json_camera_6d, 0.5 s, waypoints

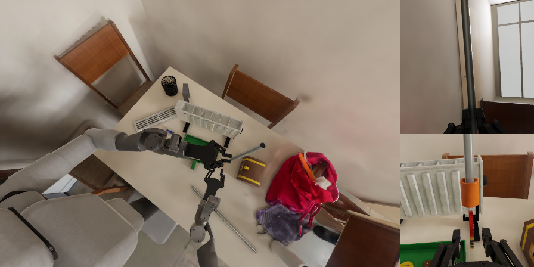R 80 163 680, 36 -87 33, 93 35 -8, 28. L 86 74 445, 92 14 -37, -24 94 -26, 9. Camera 871, 0 -27 -96
{"right": {"position": [0.080, 0.163, 0.680], "rotation": [0.043, -0.335, -0.941, 0.933, 0.350, -0.082], "gripper": 0.028}, "left": {"position": [0.086, 0.074, 0.445], "rotation": [-0.308, -0.325, -0.894, -0.242, 0.936, -0.257], "gripper": 0.009}}

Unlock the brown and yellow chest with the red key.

{"right": {"position": [0.084, 0.154, 0.681], "rotation": [0.041, -0.334, -0.942, 0.933, 0.349, -0.083], "gripper": 0.022}, "left": {"position": [0.085, 0.074, 0.445], "rotation": [-0.309, -0.325, -0.894, -0.241, 0.936, -0.257], "gripper": 0.000}}
